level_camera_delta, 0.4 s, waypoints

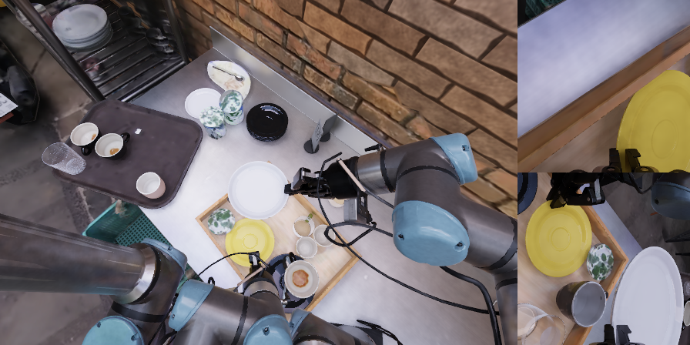R 77 529 186, -70 71 10, -70 -70 10, 5. L -5 717 29, -7 91 41, -15 -42 90, 8. Camera 766, 0 92 40, 100 0 0

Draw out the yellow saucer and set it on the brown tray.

R500500500500500500495 L488421497515528500492
